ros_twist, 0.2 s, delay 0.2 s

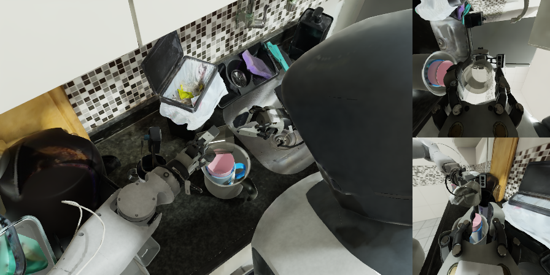R 359 -68 376, 31 94 17, 95 -31 -1, 27. L 359 17 391, 26 -95 -16, -5 -18 98, 67. Camera 22 272 1107, 42 -30 -86, -58 -81 0

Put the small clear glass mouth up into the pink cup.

right_twist: {linear: {x: 0.033, y: 0.106, z: 0.016}, angular: {x: -0.01, y: 0.03, z: 0.00}}
right_gripper: {position: 0.024}
left_twist: {linear: {x: 0.000, y: 0.000, z: 0.000}, angular: {x: 0.00, y: 0.00, z: 0.00}}
left_gripper: {position: 0.026}
